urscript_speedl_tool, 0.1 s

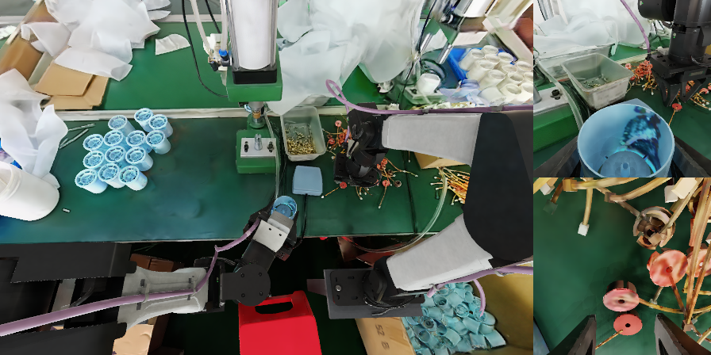R 226 580 256, 0 100 2, 98 0 -20, 37. L 41 479 139, 48 11 87, 87 2 -48, 51. Camera 604, 1 91 42, 100 -1 0

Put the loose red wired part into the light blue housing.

speedl(in_tool([-0.002, 0.001, 0.005, 0.00, 0.00, 0.00]), a=5) # right
rq_move(153) # right
speedl(in_tool([0.000, 0.000, 0.000, 0.00, 0.00, 0.00]), a=5) # left
rq_move(141) # left
